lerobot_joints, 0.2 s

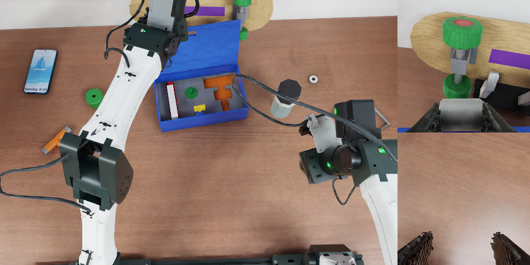R joints -1 66 60 -70 -5 -16, 224 -236 174, 25 8 -96, 28 -96 0, 48. L joints -21 126 123 -41 -21 -19, 574 97 239, 76 10 -64, 13 -99 0, 30. Camera 23 20 891, 37 0 -93, -3 -100 -1
{"right_j1.pos": -0.7, "right_j2.pos": 65.8, "right_j3.pos": 60.3, "right_j4.pos": -69.9, "right_j5.pos": -5.0, "right_j6.pos": -16.1, "right_grip.pos": 52, "left_j1.pos": -21.2, "left_j2.pos": 126.3, "left_j3.pos": 123.3, "left_j4.pos": -40.9, "left_j5.pos": -21.3, "left_j6.pos": -19.4, "left_grip.pos": 33}

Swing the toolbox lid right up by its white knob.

{"right_j1.pos": -0.7, "right_j2.pos": 65.8, "right_j3.pos": 60.3, "right_j4.pos": -69.9, "right_j5.pos": -5.0, "right_j6.pos": -16.1, "right_grip.pos": 52, "left_j1.pos": -21.1, "left_j2.pos": 126.2, "left_j3.pos": 123.3, "left_j4.pos": -41.0, "left_j5.pos": -20.8, "left_j6.pos": -19.0, "left_grip.pos": 61}
